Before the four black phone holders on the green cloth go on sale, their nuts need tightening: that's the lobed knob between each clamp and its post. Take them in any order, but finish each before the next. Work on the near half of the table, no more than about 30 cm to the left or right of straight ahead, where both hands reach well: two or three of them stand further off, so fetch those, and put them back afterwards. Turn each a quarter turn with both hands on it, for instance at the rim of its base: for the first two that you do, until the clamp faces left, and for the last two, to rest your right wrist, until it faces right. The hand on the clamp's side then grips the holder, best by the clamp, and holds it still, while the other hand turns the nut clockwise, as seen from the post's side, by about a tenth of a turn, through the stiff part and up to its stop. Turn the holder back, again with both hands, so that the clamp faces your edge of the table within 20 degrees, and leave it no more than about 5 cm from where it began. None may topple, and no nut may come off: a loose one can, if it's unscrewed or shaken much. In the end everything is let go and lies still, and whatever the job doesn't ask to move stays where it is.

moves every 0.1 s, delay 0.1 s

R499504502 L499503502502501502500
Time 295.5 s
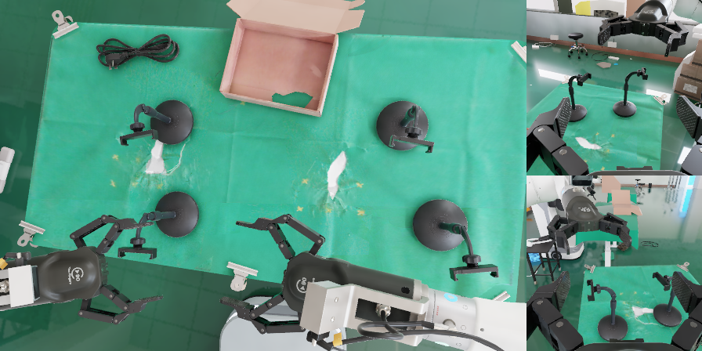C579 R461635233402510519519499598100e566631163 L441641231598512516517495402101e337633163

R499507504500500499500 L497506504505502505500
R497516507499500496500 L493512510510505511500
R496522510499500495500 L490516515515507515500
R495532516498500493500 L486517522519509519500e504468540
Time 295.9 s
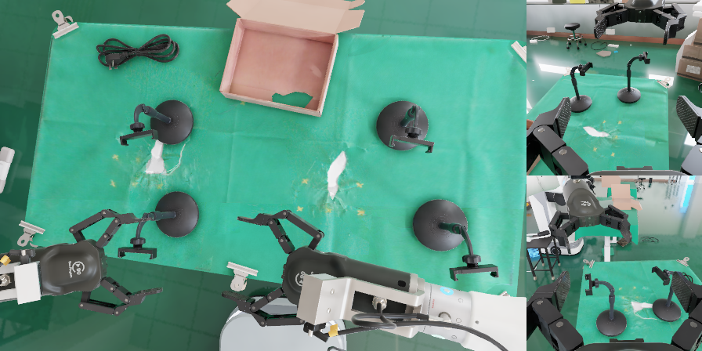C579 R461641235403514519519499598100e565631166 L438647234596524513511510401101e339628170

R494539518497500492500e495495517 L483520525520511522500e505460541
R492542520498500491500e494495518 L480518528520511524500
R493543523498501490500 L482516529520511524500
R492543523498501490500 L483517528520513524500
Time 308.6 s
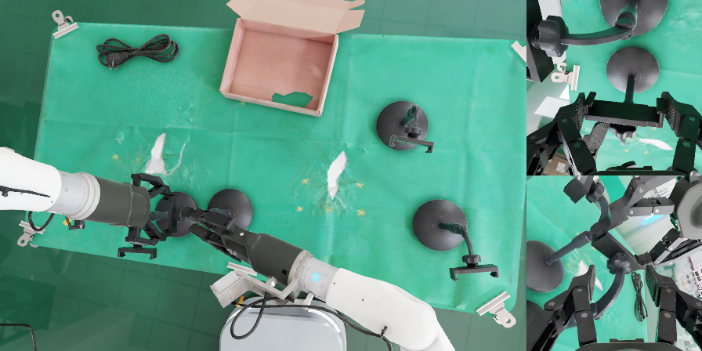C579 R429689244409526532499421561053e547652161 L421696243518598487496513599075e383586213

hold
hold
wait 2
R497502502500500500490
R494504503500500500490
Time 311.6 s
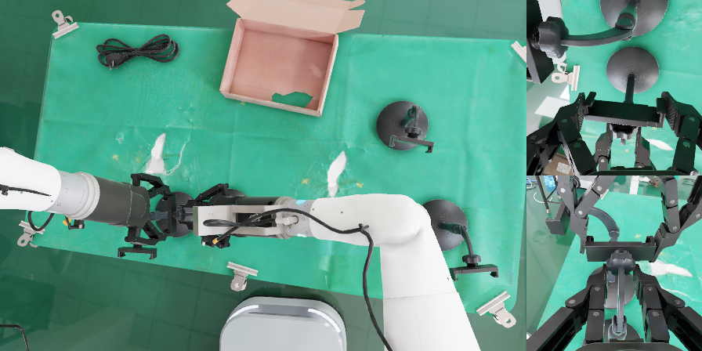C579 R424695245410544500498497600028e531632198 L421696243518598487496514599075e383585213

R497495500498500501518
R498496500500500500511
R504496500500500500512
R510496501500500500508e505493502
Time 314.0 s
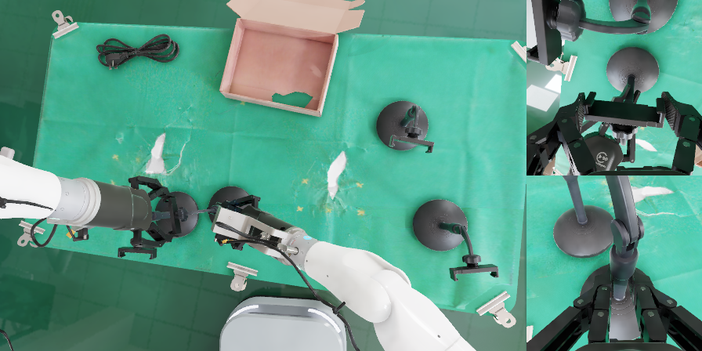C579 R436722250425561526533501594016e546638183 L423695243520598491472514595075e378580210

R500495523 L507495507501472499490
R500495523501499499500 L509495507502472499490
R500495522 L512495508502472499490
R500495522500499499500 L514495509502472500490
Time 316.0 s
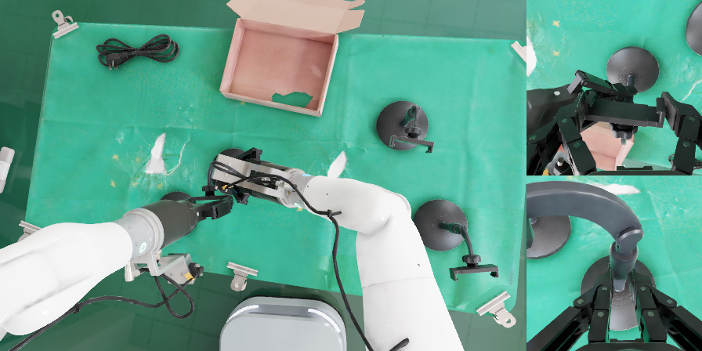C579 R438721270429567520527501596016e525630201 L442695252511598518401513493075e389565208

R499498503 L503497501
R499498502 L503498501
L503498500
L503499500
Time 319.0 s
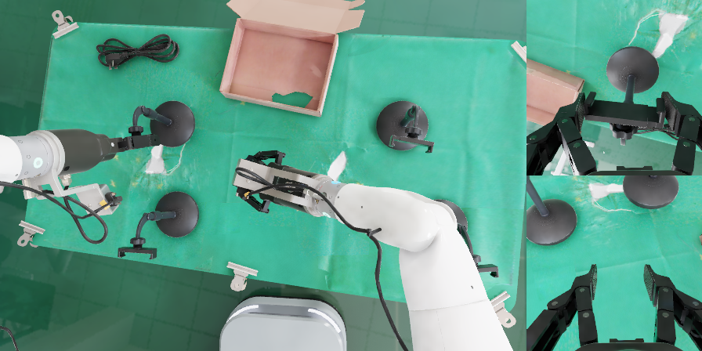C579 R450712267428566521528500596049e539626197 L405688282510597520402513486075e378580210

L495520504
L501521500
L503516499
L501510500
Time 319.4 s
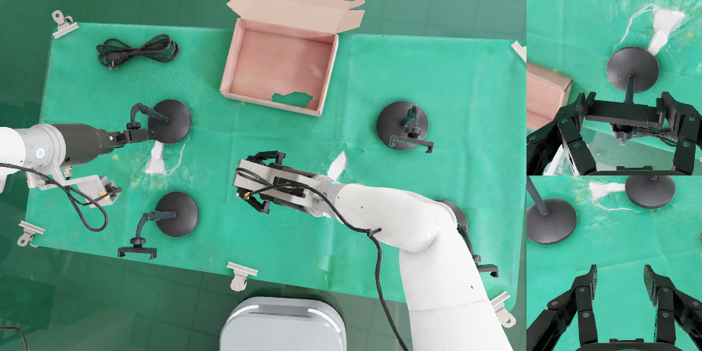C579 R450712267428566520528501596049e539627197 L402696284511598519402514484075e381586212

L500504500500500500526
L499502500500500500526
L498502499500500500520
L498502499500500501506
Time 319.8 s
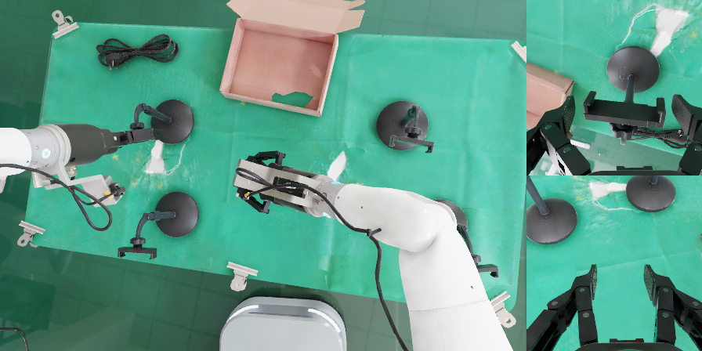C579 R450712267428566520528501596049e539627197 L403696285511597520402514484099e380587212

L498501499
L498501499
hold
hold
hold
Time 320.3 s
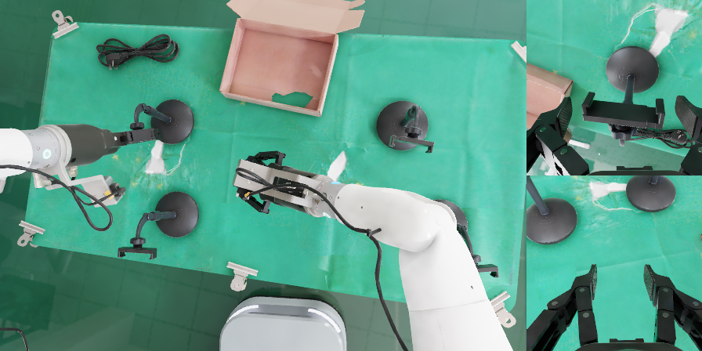C579 R450712267428566520528501596049e539627197 L402696284510597520402513484099e380586212

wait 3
R497500498 L500493498
R494500495500499501500 L499486497
R486501489500498503500 L495471490499500499500
R478502484500499505500 L493459483498500499500
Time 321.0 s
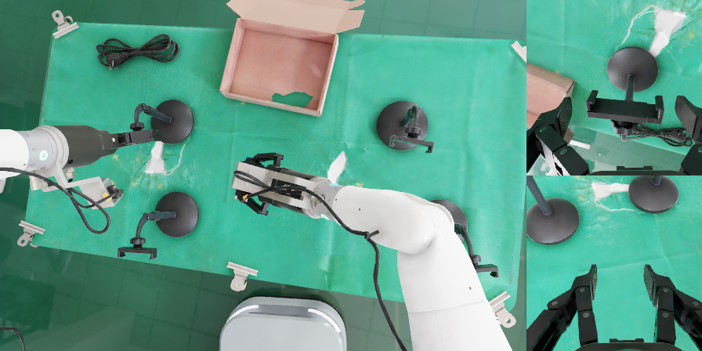C579 R448713265427566520527501596049e540629195 L402691282510598518402513485099e377582211

R468501476501498506500 L496467462495503499500
R465503472501498507500 L500481442492507499500
R462504469501498507500 L498491432490508499500
R461504467501498507500 L497493434490506499500
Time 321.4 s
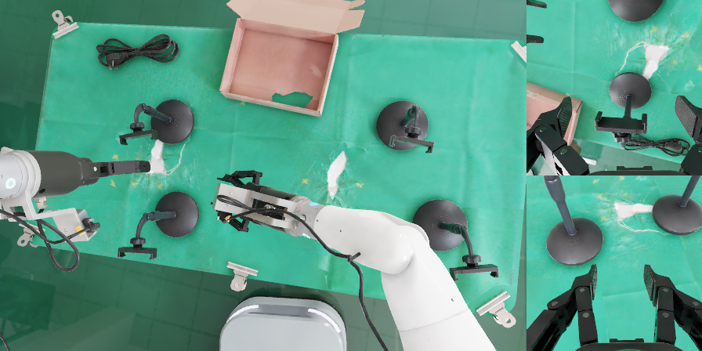C579 R433713254421558518523501597049e541635190 L402683261512599507401512492099e369574205

R464503470501498506500 L499494434490506499500
R468503473501499505500 L500494436491506499500
R472501479501499505500 L500495447493505499500
R477502481501499504500 L499496456494504499500
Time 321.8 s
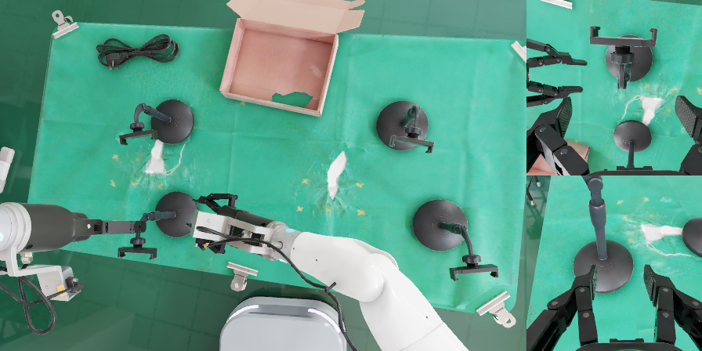C579 R420715243416552518521500598049e540642184 L402681235512599493401512499099e361571200

R484500489 L499497471496502499500
R489499493 L500498482497501499500
R495499497 L501499492e499493496
R497499498 L500500497e501493497
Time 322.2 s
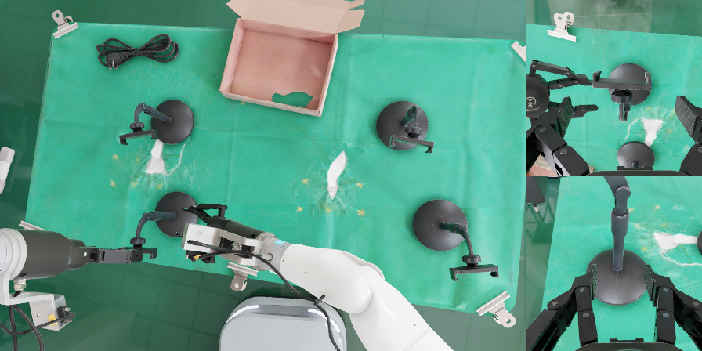C579 R416715241415550518521500598049e539645182 L402680226513598488401513501099e357569197

L501499501
L502499501
L502499501
hold
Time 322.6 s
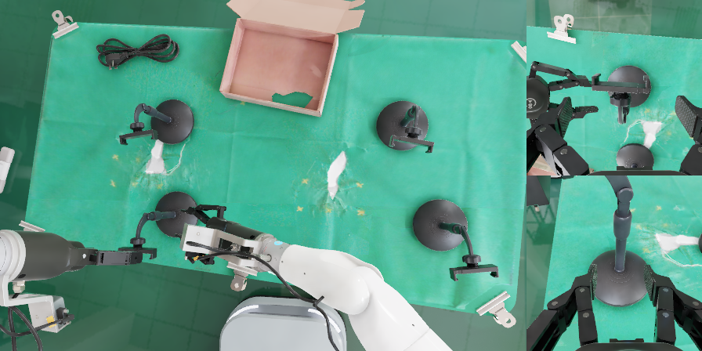C579 R416715240415550518521500598049e539645182 L402680226513598488401513500099e358568197

hold
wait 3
L501505499
L501510499
L501522497
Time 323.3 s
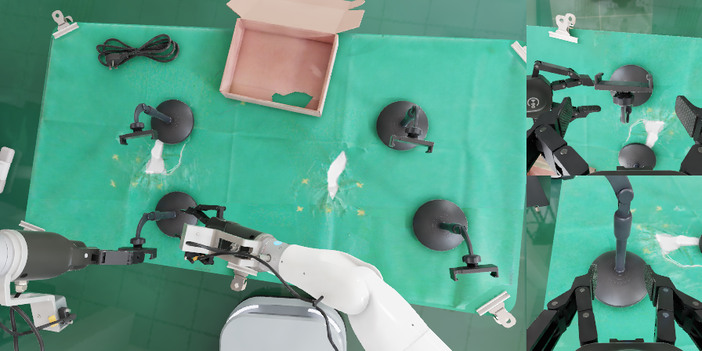C579 R416715240415550518521500598049e539645182 L403682226513598488401514501099e357569197

L502531497501500500500
R495501501 L502532495501500500495
R491503503 L502528496500500500495
R479507505 L501520497499500500485
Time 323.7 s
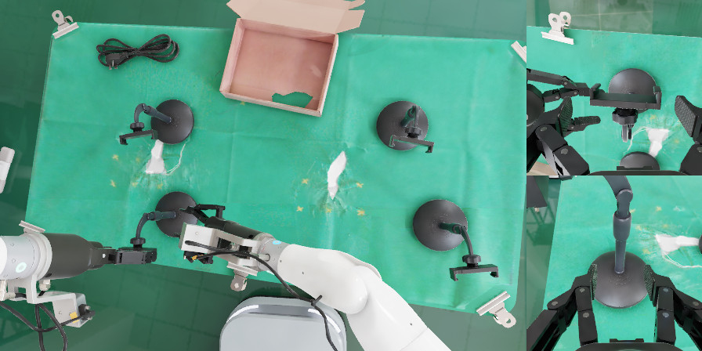C579 R414715241415550518521501598049e536646183 L404693225513599490401514502096e356573198

R470510507500499501500 L500513497499499500488
R467510505500499501488 L500507498500500500484
R468509503499500502488 L500503499500500500490
R478506502500499501478 L499501499500499501486
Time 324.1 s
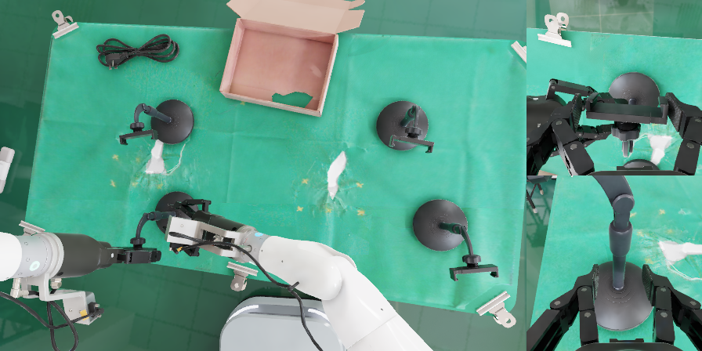C579 R405720244415550518521500598043e528648185 L405696225514598489401514502080e356575199

R485504500499500501484 L499501499500499501490
R492500501500500500479 L499501500500500500481
R497499501500500500486 L499501500500500500481
R499499500501500500489 L499501500500500500481
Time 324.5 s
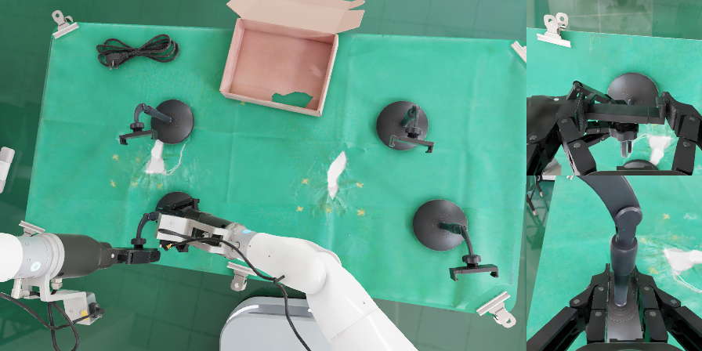C579 R400722244415549518521501598016e522649186 L405696225513599489401513501075e356575199

R499500499500500500494
R500497500500500500494e505494505 L498498500500502500490
R500493499500500501495e507493506 L497495499500505500490
R501492500500501501505 L494494499500511500490
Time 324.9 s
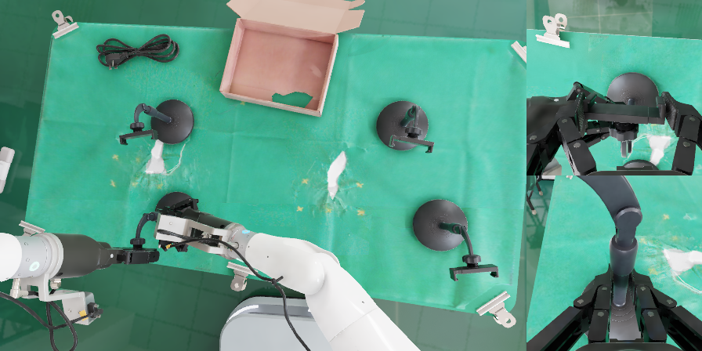C579 R400722244415549518521501598016e523648187 L404696224513599489401513503075e357575199

R502493502 L491494502500515500490
R503495501501502501500 L489496503500520500490
R503498500 L487499503500524500490
R503500499500503501500 L487500504500526500490
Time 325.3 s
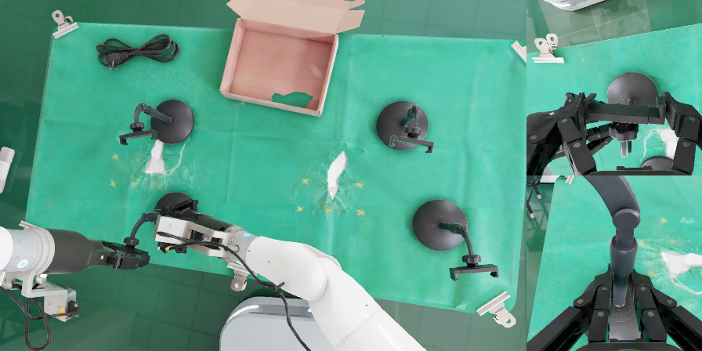C579 R400720244415548520523501597016e526648187 L400694225510599486405513529075e358576200

R503499500500503502500 L487499506500527500490
R504500499500503502500 L488499508500528501490
R504500500500503501500 L490499509500528501490e521498511
R504500500501503501500 L491499511499528500490e523497511
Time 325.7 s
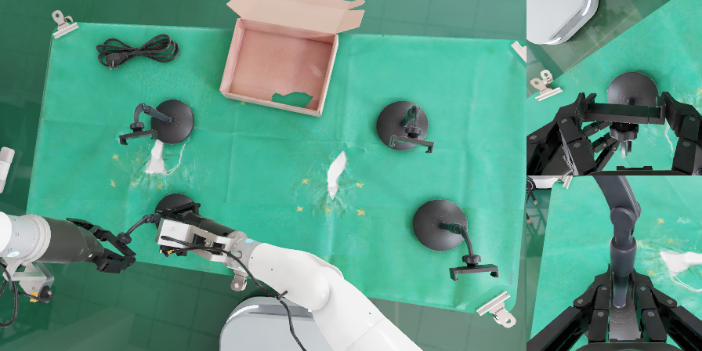C579 R401720243414546523527501596016e528650183 L393695228502599484429513569075e364578204

R504500501501503501500 L492499513499527500490
R505500500500503501500 L495499514500527501490
R505501499500502501500 L495499513500528501490
R504501500501503501500 L497499514500527500490
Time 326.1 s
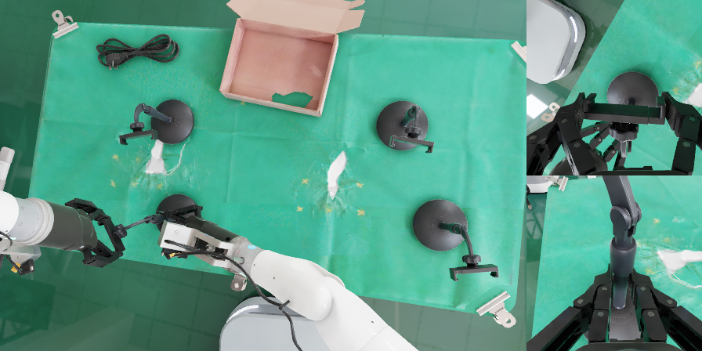C579 R401719243414545526530501595016e530651181 L390695233496599484458513590075e371578208

R504501500500503501500 L499499515500525500490
R504501500 L501499512500520500490
R504501500500502501500 L502499510500516500490
R504500501 L502499507500511500490e514495503
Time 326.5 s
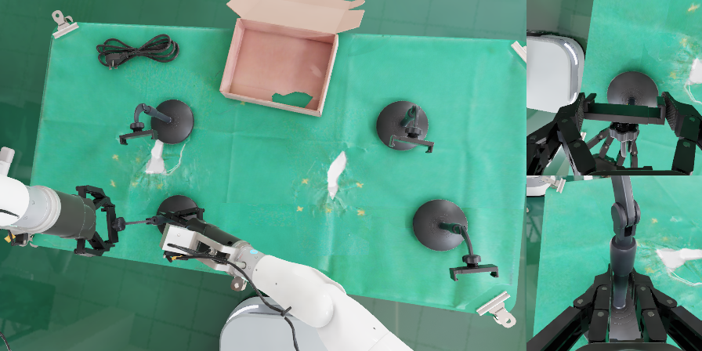C579 R402719243415543529533501595016e531652179 L389695238491599486492513599075e378579210

R503501500e504497501 L502499504500507500490e512494502
R503501502500501500524e503497502 L502499503500503500490
R503502503500501500524 L502502502
R502499502503499499531 L502503500
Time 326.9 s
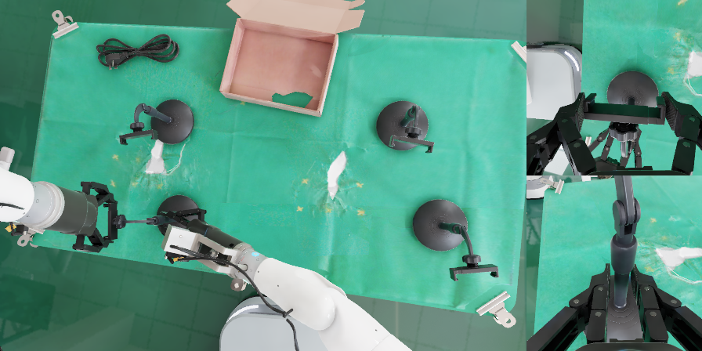C579 R403720242415543530533501594028e532652178 L389695239489599487498513599075e380579211

R501496500506498499519 L502502500
R499486500513495499511 L502501500
R500481501518494499500 L502502500
R499474501523492498500 L502502500
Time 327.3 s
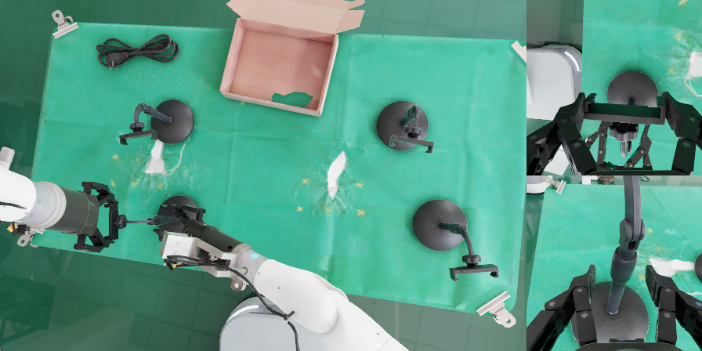C579 R402714243413538532527483595053e532654175 L388696239489598486498513599075e381579211

R498471499526491498500 L502502500
R498469500527491497500 L503502500
R498471498526491497500 L503502500e504496500
R497472497527491497500 L503501501e504495500
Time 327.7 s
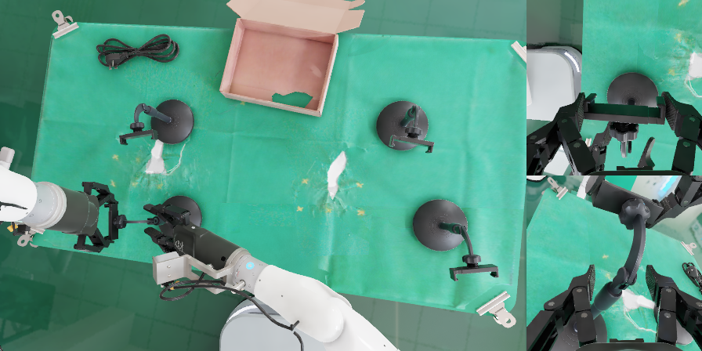C579 R400700243410529533512444582053e533656170 L388696239489598486497513599075e381579211

R496474496526492497500 L504500501
R494478492521493498500 L504501501
R495482493516495499500 L504501501
R497489495510497499500 L503501501
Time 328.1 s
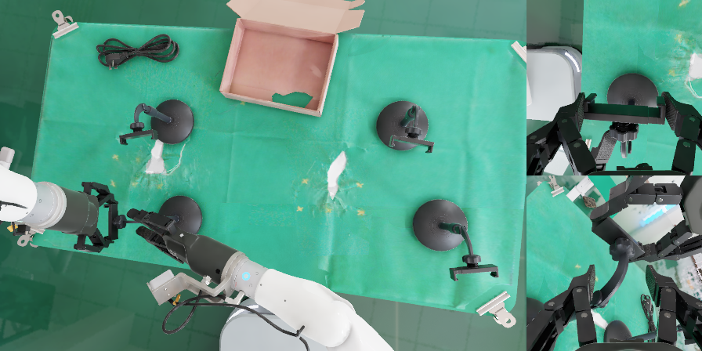C579 R399691242408522532502420561053e532658167 L388696239489598486498513599075e381578211

R498493496506498500500 L503501501
R499497499504499500500 L503501500
Re503498503 L503501500
Re504497504 L503501501
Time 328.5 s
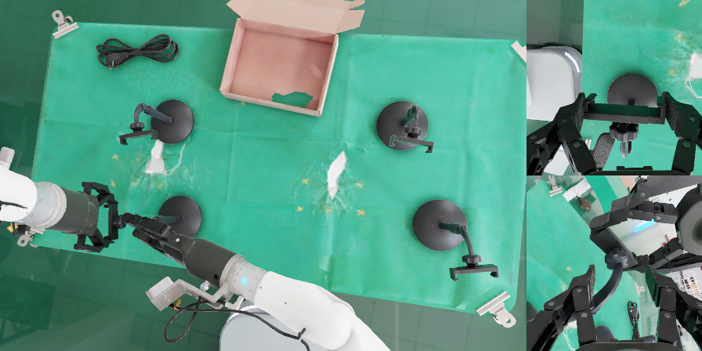C579 R397689240407520531501417556053e532659166 L388696239489598486498513599075e381578211

R503500502 L503501501
R503500502 L503501501
L503501501
L503501500
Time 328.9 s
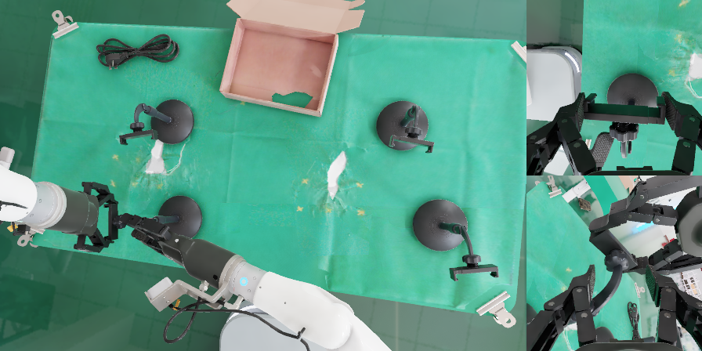C579 R398689241407520532501417556053e533658167 L388696239489598486498513599075e381578211

L503501500
L503501501
L503501501
L503501501
L503501500
L503501500
R496502500500500500490 L503500501
R493504501500500500490 L503501501
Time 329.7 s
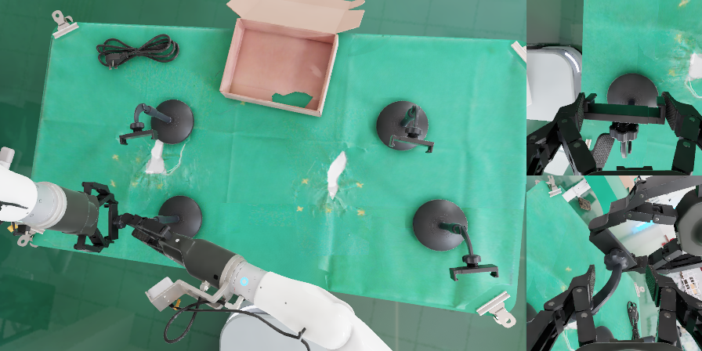C579 R398689241407520532501417556052e532658167 L388696239489598486498513599075e381578211

R486505502500500500493 L503501500
R482505503 L503501500
R484503502500500500491 L503501501
R489501502500500500492 L503501501
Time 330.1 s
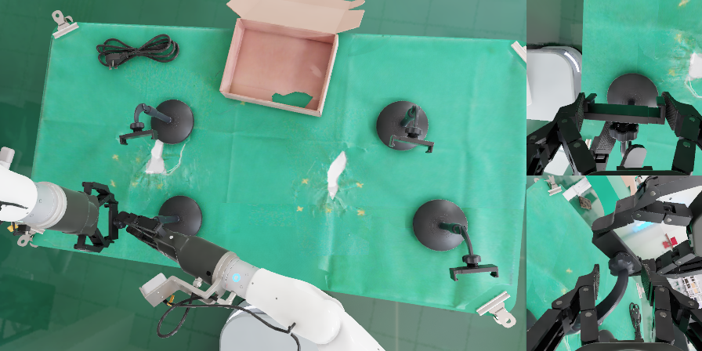C579 R393692242408521532501417556043e529659168 L388696239489598486498513599075e381578211

R494500501500500500480 L503501500
R497500500500500500484 L503501500
R498500499500500500480 L503500500
R498500499500500500482e503497505 L503500500
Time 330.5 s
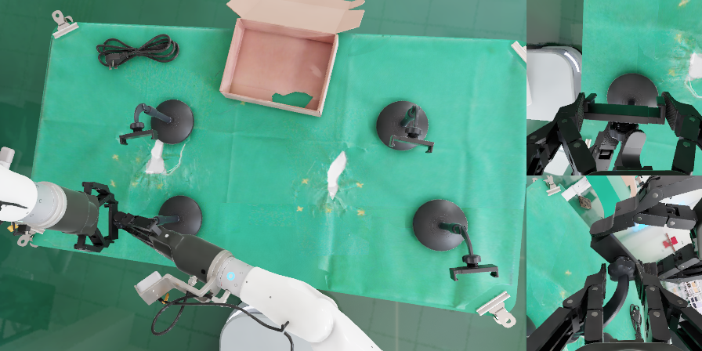C579 R392692243408521532501417556030e528659170 L388696239489598486498513599075e382578211

R498500499497500500483e506493510 L503501500
R499500499494500500483 L504500500
R500500499488500500490 L505500500
R500500499482500500490 L505500500
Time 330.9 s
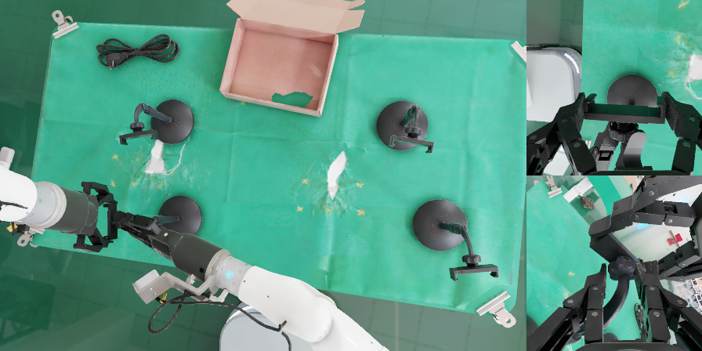C579 R391692243408524531502424565030e530655175 L388696239488598487498513599075e381578211

R499499498480499500490 L505500500
R499498498478498500490 L505500500
R498497497477498500490 L505500500
R497496497477499500490 L504500500
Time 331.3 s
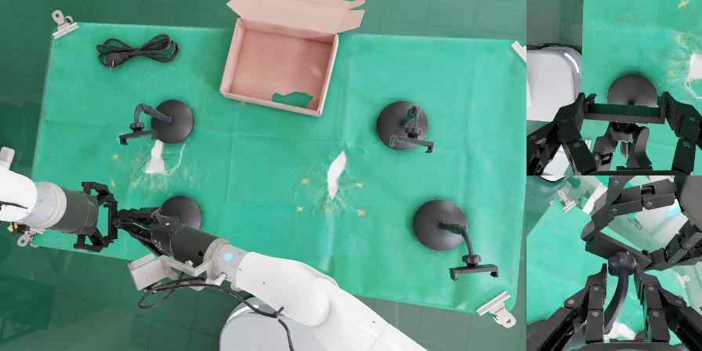C579 R392694243408533521502449586027e531645186 L388696239489598487498513599075e381578211

R496495496477499500486 L503501500
R496494496477499501485 L503501500
R495494496480499501485 L503500500
R495493497483499501490 L503500500
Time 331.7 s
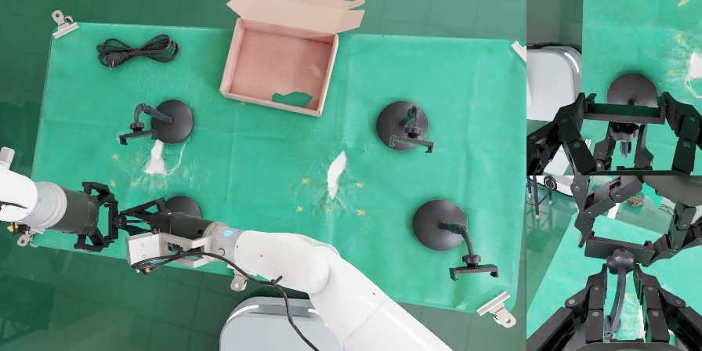C579 R393695242408539510502479598027e527638195 L388696239489598487498513599075e381578211

R495493498488499502490 L503501500
R494492498493499502490 L503501500
R494492498496500502514 L502500500
R494492499497500502514 L502500500
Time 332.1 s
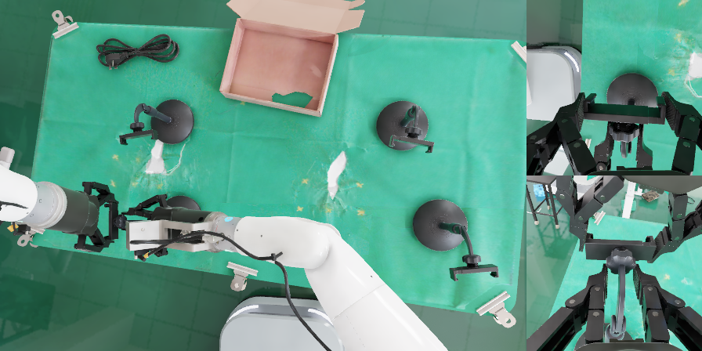C579 R393695241408540504501491600029e523636198 L388696239489598487498513599075e381578211

R495492499498500502518e498495504 L503501500
R496494498499499501511e499495504 L503501500
R502493499499500501512 L503500500
R507494500500500500508 L503500500e504496500
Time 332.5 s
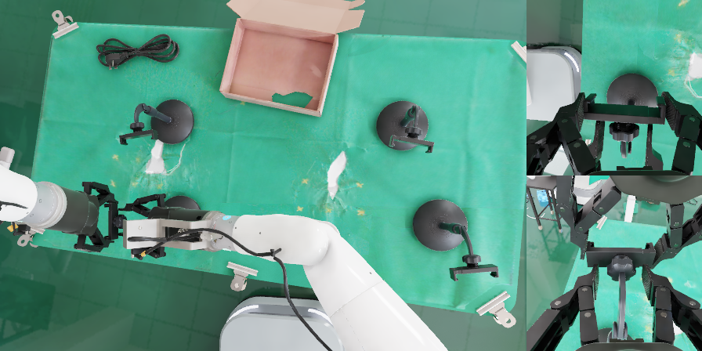C579 R392692241407538503501493600049e524635199 L388696239489598487498513599075e382578211

R516505501499503499505 L503500500
R522515503499506499500 L503500500
R520535502497511498500 L502501500
R516549503496514497500 L502500500
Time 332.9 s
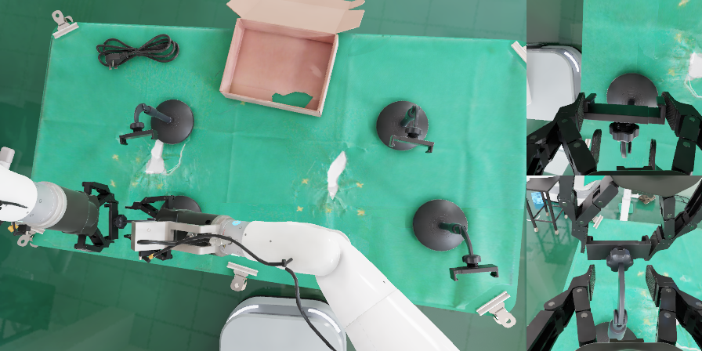C579 R397697242408538511509495599053e529638194 L388696239489598486497513599075e382577211

R514552500496514497500 L502500500
R513549500495514498500 L502500500
R510541499496511498492 L503500500
R508535499497509498492 L503500500
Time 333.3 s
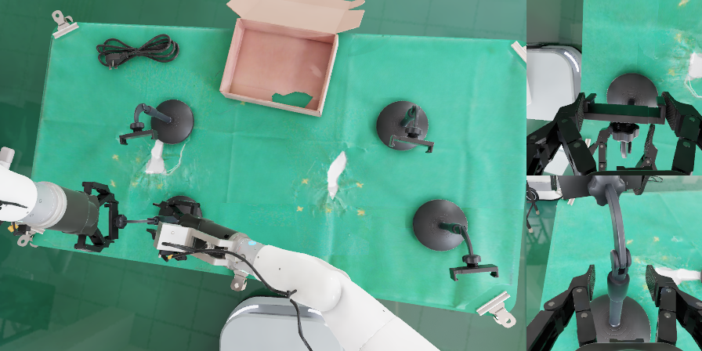C579 R402715243413542526528499596051e532646185 L388696239489598486497513599075e382577211

R505523499498506499474 L502501500
R502515496498503500478 L502501500
R500506499499502500473 L502500500
R500504499499501500484 L502500500
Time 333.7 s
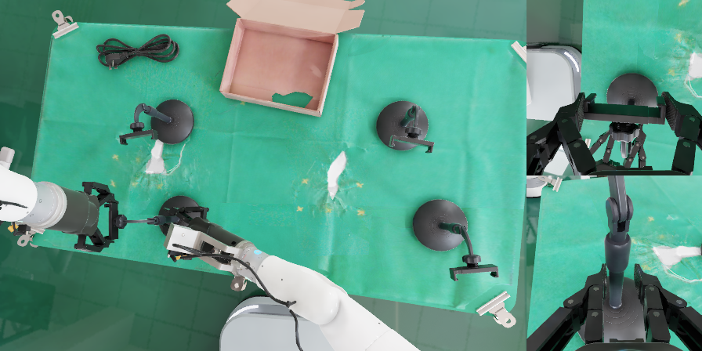C579 R403721243415543530534501594022e532650181 L388696239489598487497513599075e382577211

R500502500500500500488 L502501500
R501502502500500499494 L502500500
R501499502499500499494 L502497498500498500490
R501496502500500499494 L502495496500496500490
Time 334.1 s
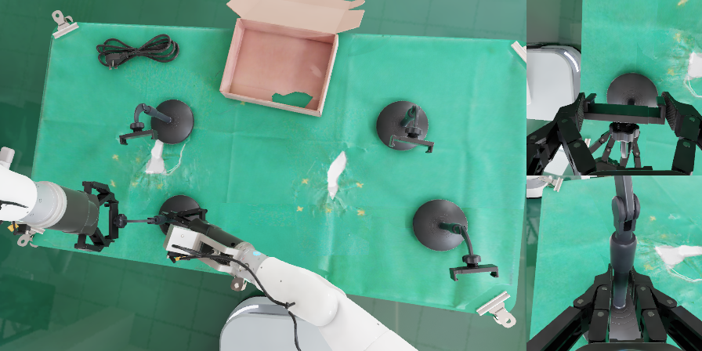C579 R403721243415543530533501594016e532650181 L388696239489599487496513599075e382577211

R500495501500500500504 L502494493500490500490
R499495502500499500500 L501493490500485500490
R498496501499498499500 L501495486500479499490
R497498501499497499500 L501497484500475499490
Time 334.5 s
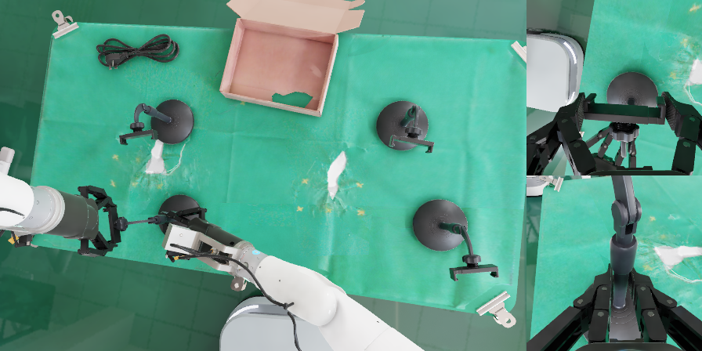C579 R403720243415544529533501595016e532648183 L390695236491599485480513597075e380575210

R497498501500497499500 L503497484499473500490
R496498501500498499500 L504497484499472500490
R496499502500497499500 L506497485500472500490
R495499501500497499500 L507497486500472500490
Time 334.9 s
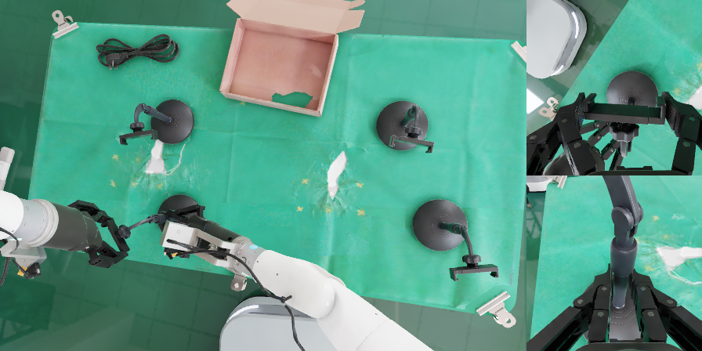C579 R402720243415546525528501596016e531646186 L393695230499598483439513578075e373572206

R496498502500498499500 L509497488500472499490
R497498501500497499500 L510497489500472499490
R497499501500497499500 L512497491500472500490
R496499502500497499500 L513497493501472500490
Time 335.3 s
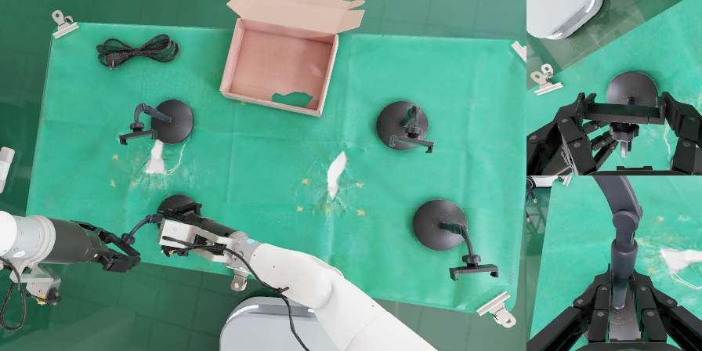C579 R401720243414547522525501597016e529644189 L398695226506598484412513546075e367568202

R496499502500497498500 L512497496501474500490e486495490
R496498502 L512496498500476499490e487497491
R498499502500498499500 L510497500500481499490
R498500501 L509498500500484500490
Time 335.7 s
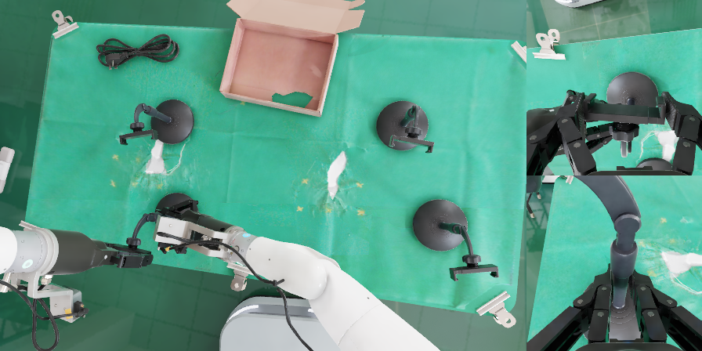C579 R400720244415549519522501597016e527643191 L402695225511599487402513516075e364566200

L505497501501489500490
L503497501501494500490
L501497501
L500498501
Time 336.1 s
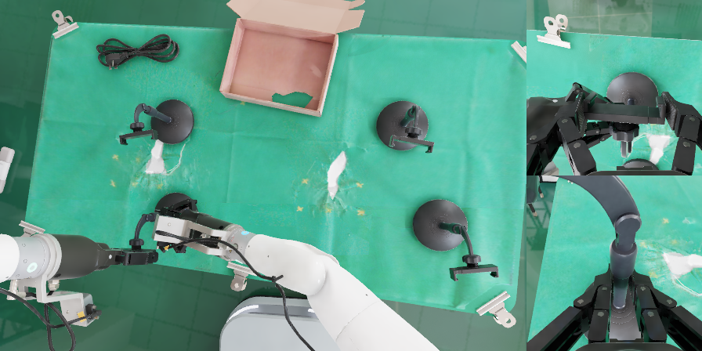C579 R399720244415549518521501598016e526642192 L404695224513599489401513502075e363564198

L500498500
L499498500
L499498500
L500498500
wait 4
R501504499 L500502500
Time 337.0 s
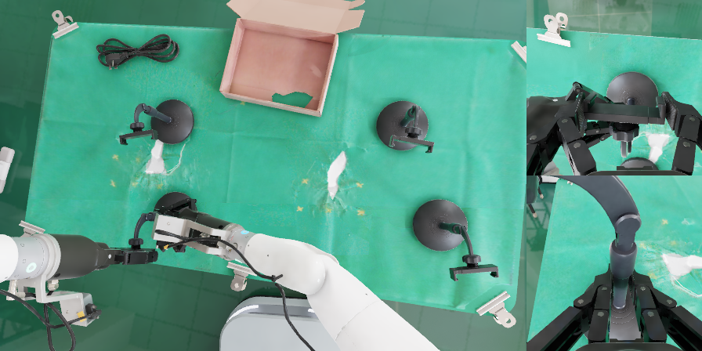C579 R399719244415549518521501598016e526642192 L404695225513599489401513501075e363564198

R501507499 L500505500
R501507500 L500506500
R501506500 L500505500
R501504500500499499526 L500503500500500500515
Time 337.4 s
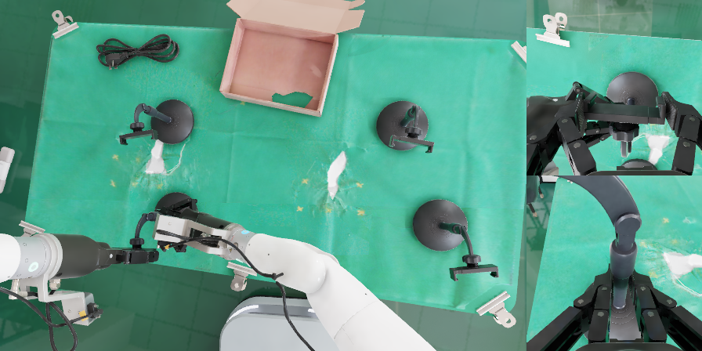C579 R399721244414549518521501598016e525643192 L404696225513599489401513501075e363564199

R501503499500499499526 L500502499500500500515
R500499498500499500527 L499502500500500500523
R499498497500500500514 L498502502500500501515
R505495497500500500507 L497496503500500501508
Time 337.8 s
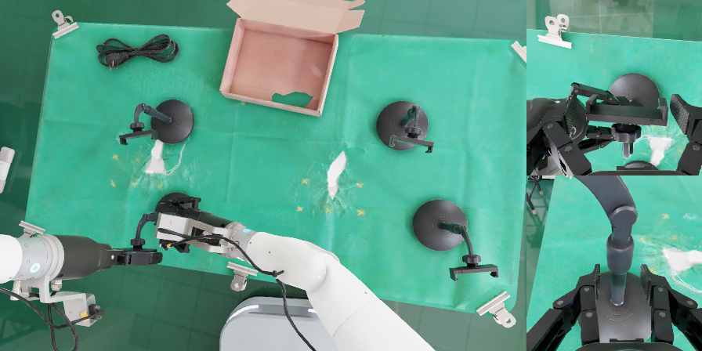C579 R399722244415549518521501598048e526642192 L405696224514598489401514501098e363564198

R513492497 L496491502
R531485498501499499500 L495477504
R545479496 L494466506500499500500
R560481506507493493540 L498463509498488497500
